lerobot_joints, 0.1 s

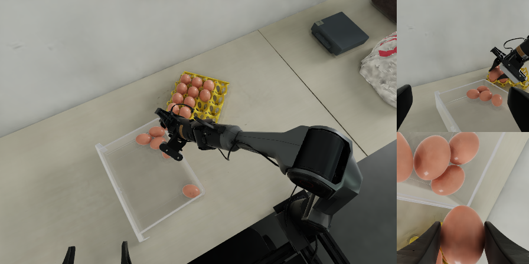R joints 33 110 -65 -59 8 -35, 432 -56 110, 66 27 -70, 56 44 70, 42. L joints 9 0 0 99 -32 -94, 167 205 247, 92 -39 -2, -39 -91 -11, 99. Camera 117 -13 755, 35 -17 -92, -46 -89 -1
{"right_j1.pos": 32.7, "right_j2.pos": 109.7, "right_j3.pos": -65.1, "right_j4.pos": -59.4, "right_j5.pos": 7.5, "right_j6.pos": -34.8, "right_grip.pos": 43, "left_j1.pos": 9.3, "left_j2.pos": -0.3, "left_j3.pos": -0.2, "left_j4.pos": 99.3, "left_j5.pos": -32.4, "left_j6.pos": -94.4, "left_grip.pos": 100}

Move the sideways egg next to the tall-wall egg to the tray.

{"right_j1.pos": 32.5, "right_j2.pos": 108.8, "right_j3.pos": -68.0, "right_j4.pos": -53.9, "right_j5.pos": 23.0, "right_j6.pos": -64.2, "right_grip.pos": 36, "left_j1.pos": 9.3, "left_j2.pos": -0.3, "left_j3.pos": -0.2, "left_j4.pos": 99.3, "left_j5.pos": -32.4, "left_j6.pos": -94.4, "left_grip.pos": 100}
